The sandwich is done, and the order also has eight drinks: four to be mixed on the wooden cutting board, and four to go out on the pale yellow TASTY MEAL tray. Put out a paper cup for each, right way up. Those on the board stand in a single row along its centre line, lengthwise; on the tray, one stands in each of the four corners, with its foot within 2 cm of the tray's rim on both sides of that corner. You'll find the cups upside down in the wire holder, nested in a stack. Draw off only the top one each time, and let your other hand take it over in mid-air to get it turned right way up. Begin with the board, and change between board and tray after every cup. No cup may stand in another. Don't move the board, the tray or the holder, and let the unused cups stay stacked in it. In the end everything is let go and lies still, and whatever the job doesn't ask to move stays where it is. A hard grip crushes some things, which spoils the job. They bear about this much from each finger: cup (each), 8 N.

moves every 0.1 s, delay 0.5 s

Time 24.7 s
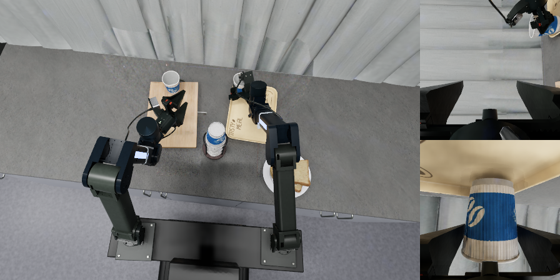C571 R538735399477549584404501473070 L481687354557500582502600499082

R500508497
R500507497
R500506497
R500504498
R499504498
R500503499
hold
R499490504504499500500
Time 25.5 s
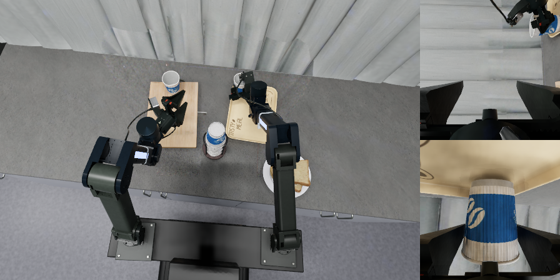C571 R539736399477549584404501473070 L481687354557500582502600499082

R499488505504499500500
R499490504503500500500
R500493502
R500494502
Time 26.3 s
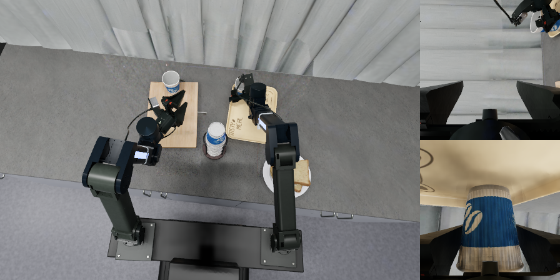C571 R539739398477551583404500473068 L481687354557500582502600499082

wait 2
R501498501
R501496502
R500497504
R500497506
R500501505
R500508501
R500510499
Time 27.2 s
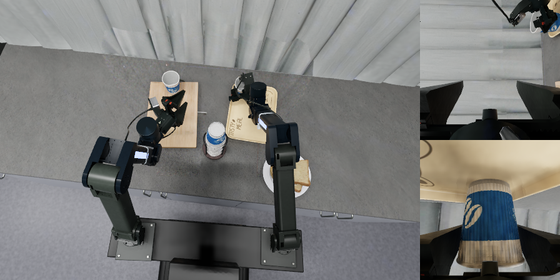C571 R539737398477550583404500473068 L481687354557500582502600499082

R500507499
R500505500
R500505500
R500505500
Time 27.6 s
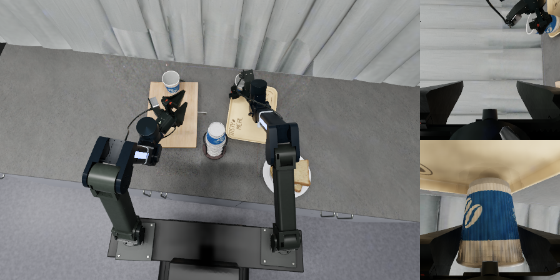C571 R539735400477549584404501473068 L481687354557500582502600499082

R500504500
R500503500
hold
hold
hold
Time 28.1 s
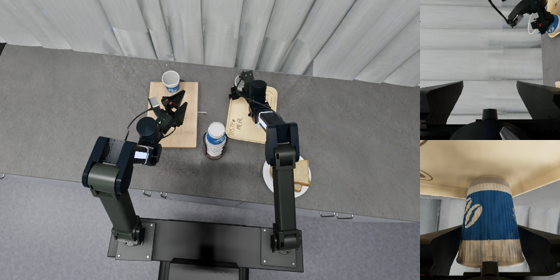C571 R539736400477550584404500473068 L481687354557500582502600499082

hold
hold
hold
R500500500500499500515
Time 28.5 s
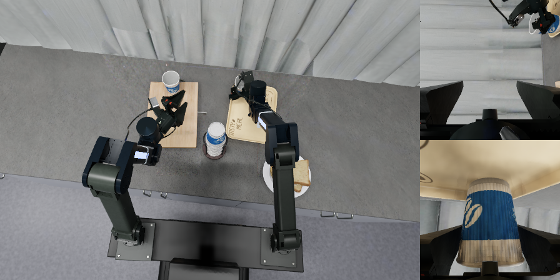C571 R539737400477550583404500473068 L481687354557500582502600499082

R500500500500499500515
R499501499500500500509
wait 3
R502498496
R503495493
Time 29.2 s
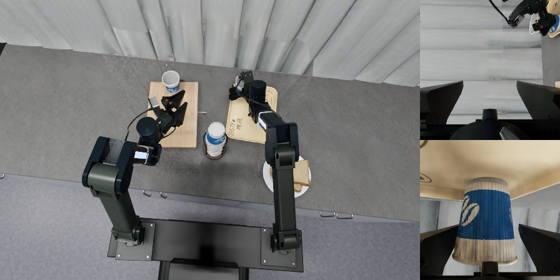C571 R539737400477550583404500473082 L481687354557500582502600499082

R506480481
R509464471
R508455460503497500500
R505454452503493500500
R495458444502488500500
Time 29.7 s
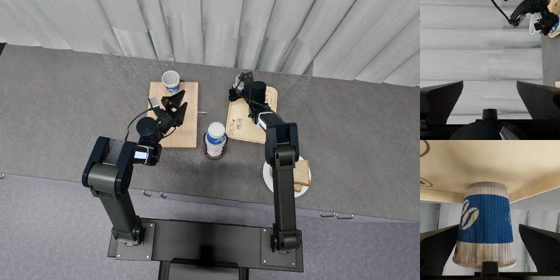C571 R539739399477551582404500473083 L481687354557500582502600499082

R489460440502485500500
R484462437502482501500
R483463437502481501500
R484464436501481500500
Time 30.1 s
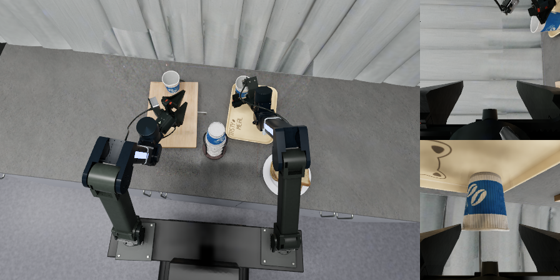C571 R541726382474552581405500470083 L481687354557500582502600499082

R484465434500481499500
R484467433500481500500
R484468432500482500500
R483470435499482500500
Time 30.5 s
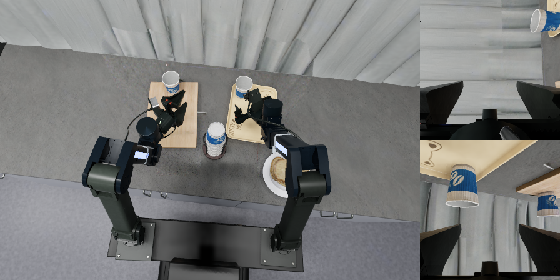C571 R536713361460551577411500454083 L481687354557500582502600499082

R481471438499482500500
R477482455499483500500
R474491472499484500500
R478498490499489500500
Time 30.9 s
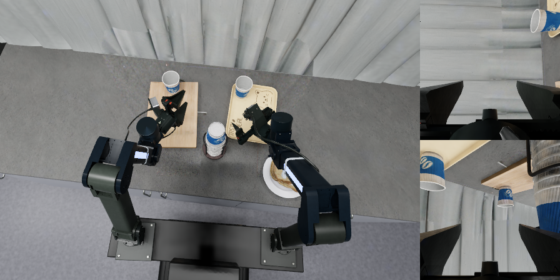C571 R530699337444550566424501435083 L481687354557500582502600499082

R482497501500493500500
R490497502501496500500
R496495500
R499495499
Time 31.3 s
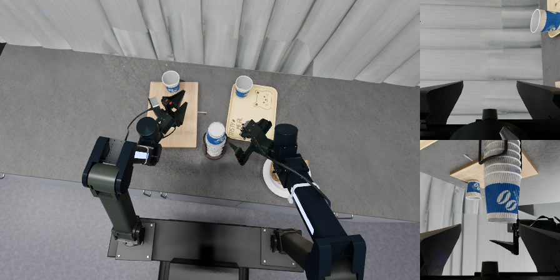C571 R522690319431550553439501420083 L481687354557500582502600499082

R499495500
R499495499
R499495499
R499495499
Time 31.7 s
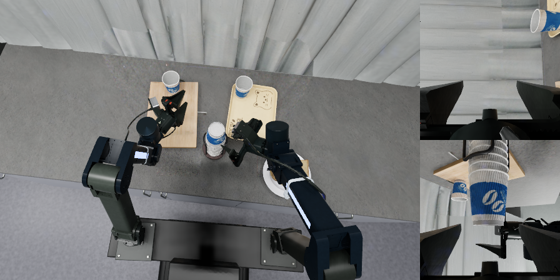C571 R516691318427551546446500416083 L481687354557500582502600499082

R499497500
hold
hold
hold
R493504504500500500495
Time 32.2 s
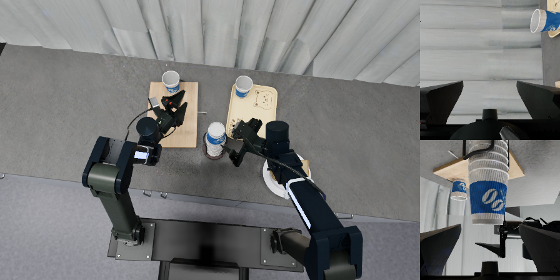C571 R516690318427550546447501415083 L481687354557500582502600499082

R487508507500500500495
R480514513500501500495
R477516518500502500495
R480514516500502500495
R485510513500502501495
R493505508501502501495
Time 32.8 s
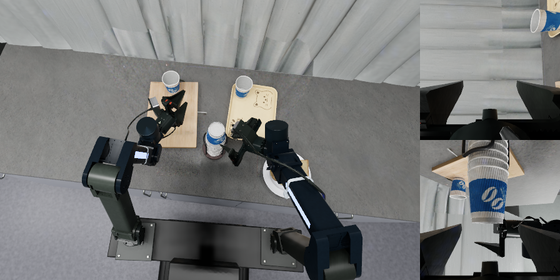C571 R514691319426550545448501414079 L481687354557500582502600499082

R498502505501502500495
R501501503500502500495
R501503502499502499495
R501502502499502499495
